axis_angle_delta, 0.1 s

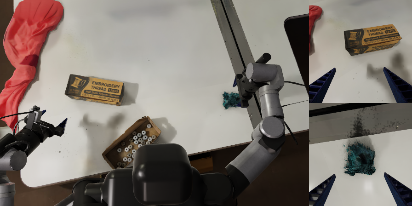R 441 -452 77, 0 -1 -100, -100 -4 0, 103. L 339 417 222, 74 -31 -60, -39 -92 -1, 103. Camera 71 -1 1221, 29 -2 -96, -5 -100 1

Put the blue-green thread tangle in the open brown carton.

right position: -0.2 -0.3 -0.2; rotation: -0.68 0.66 -0.32 0.4; gripper: 10.3
